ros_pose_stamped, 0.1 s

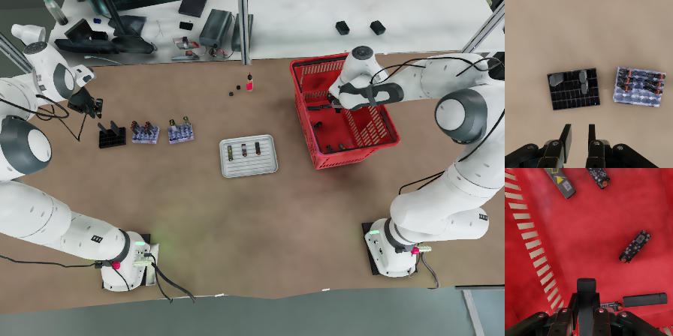R 578 -403 119, 10 -5 -99, 12 99 -3, 20. L 522 644 213, 0 0 -100, 2 -100 0, 22. Camera -175 15 1166, 41 -1 -91, -5 -100 -1
right_pose: {position: {x: 0.5776, y: -0.4027, z: 0.1193}, orientation: {x: 0.059, y: 0.997, z: -0.020, w: 0.050}}
right_gripper: {position: 0.0203}
left_pose: {position: {x: 0.5221, y: 0.6438, z: 0.2130}, orientation: {x: 1.000, y: 0.012, z: -0.001, w: 0.000}}
left_gripper: {position: 0.0219}

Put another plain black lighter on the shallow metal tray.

right_pose: {position: {x: 0.5779, y: -0.3998, z: 0.1215}, orientation: {x: 0.058, y: 0.997, z: -0.019, w: 0.049}}
right_gripper: {position: 0.0004}
left_pose: {position: {x: 0.5223, y: 0.6437, z: 0.2129}, orientation: {x: 1.000, y: 0.013, z: -0.001, w: 0.000}}
left_gripper: {position: 0.0217}
